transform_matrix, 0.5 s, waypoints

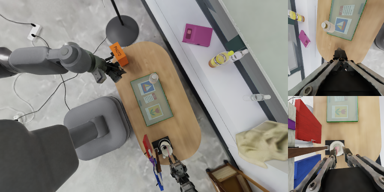R 444 -324 174, -3 36 -93, 100 10 1, 23. L 375 271 222, 47 -7 -88, -87 -21 -44, 0. Camera 411 54 841, 2 6 -100, 93 -37 0
right matrix: -0.095 0.995 -0.032 0.444 0.927 0.099 0.362 -0.324 0.363 0.005 -0.932 0.174; gripper: 0.023
left matrix: 0.153 -0.872 0.466 0.375 -0.975 -0.210 -0.074 0.271 0.162 -0.443 -0.882 0.222; gripper: 0.000

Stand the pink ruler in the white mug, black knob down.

right matrix: -0.095 0.995 -0.029 0.446 0.928 0.099 0.360 -0.336 0.361 0.007 -0.932 0.226; gripper: 0.024
left matrix: 0.153 -0.872 0.465 0.375 -0.975 -0.210 -0.073 0.271 0.162 -0.443 -0.882 0.222
